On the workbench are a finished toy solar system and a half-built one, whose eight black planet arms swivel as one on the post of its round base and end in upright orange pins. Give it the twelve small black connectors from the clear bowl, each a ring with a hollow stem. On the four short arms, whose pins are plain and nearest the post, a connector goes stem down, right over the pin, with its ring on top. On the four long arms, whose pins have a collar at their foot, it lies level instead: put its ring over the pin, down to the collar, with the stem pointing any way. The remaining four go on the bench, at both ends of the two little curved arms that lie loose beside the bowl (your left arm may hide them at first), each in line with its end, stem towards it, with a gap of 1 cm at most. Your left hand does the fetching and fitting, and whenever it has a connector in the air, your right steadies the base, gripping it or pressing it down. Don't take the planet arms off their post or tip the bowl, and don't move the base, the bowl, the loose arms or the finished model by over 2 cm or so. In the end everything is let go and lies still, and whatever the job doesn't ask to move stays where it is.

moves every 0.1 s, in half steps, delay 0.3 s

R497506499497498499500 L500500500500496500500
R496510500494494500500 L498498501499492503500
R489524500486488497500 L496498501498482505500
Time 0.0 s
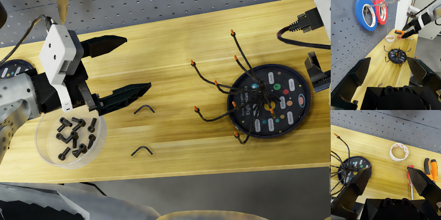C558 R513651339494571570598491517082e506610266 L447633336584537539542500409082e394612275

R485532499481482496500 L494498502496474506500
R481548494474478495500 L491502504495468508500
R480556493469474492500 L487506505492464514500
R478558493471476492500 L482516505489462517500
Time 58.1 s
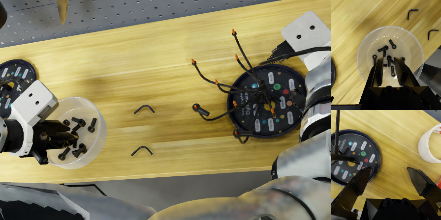C558 R504673338484587546590493544082e501606282 L402671332538587531566499425023e385605281

R502504493 L502502499500502500483
R502506493 L502500499500502500493
R502504493
R502506493
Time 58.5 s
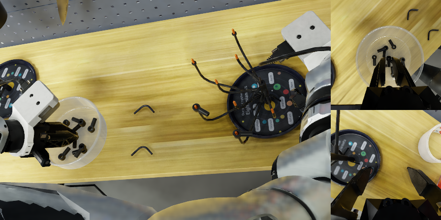C558 R504673338484587546590493544082e501606282 L402671332538587532565499424009e385605281

R502506493
R502506493 L500496500
R502506493 L500494500
R502506493 L500482500
R502504493 L498472501
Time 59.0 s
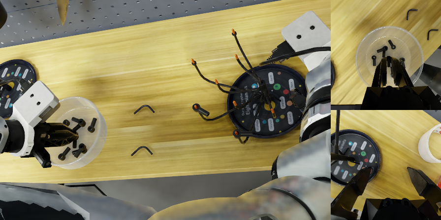C558 R504673338484587546590493544082e501606282 L402671332538587531565499424009e385605281

R502506493 L499460503
R502506493 L503456503
R502506493 L503464503
R502504493 L504472505
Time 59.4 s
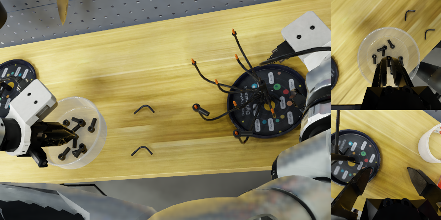C558 R504673338484587546590493544082e501606282 L402668331538588530564499423009e383603280

R502504493 L502484506
R502504493 L500490504
R502506495 L499494503
R502506493 L499494503
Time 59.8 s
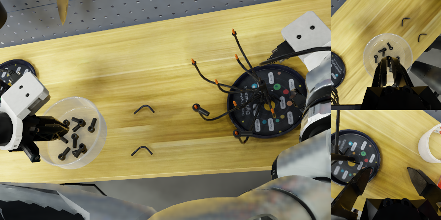C558 R504673338484587546590493544082e501606282 L402663331538587530564499423009e381601279

R502506493 L497496503
R502504493 L497496503
R502504493 L499496503
R502504493
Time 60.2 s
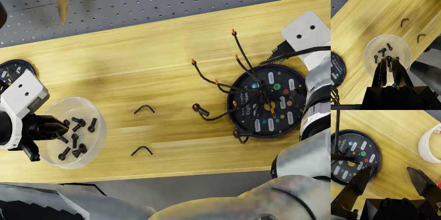C558 R504673338484587546590493544082e501606282 L402663331538587531564499423009e381601279

R502506493
R502506493
R502506493
R502506493 L510498503
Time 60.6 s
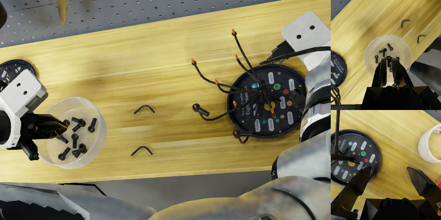C558 R504673338484587546590493544082e501606282 L402662332538587531565499424009e381601279

R502506493 L521494505
R502504493 L547486510
R502504493 L571480512499502498500
R502506493 L559484508
